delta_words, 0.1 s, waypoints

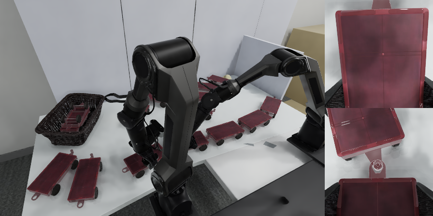R 47 529 486, -55 82 -19, -29 2 96, 75. L -61 532 423, 12 99 9, 56 1 -83, 75. Camera 569, 0 58 81, 100 0 0

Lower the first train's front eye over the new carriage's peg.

R right 1 down 5 cw 1 close 13 L right 1 down 3 near 2 tipnear 1 close 13
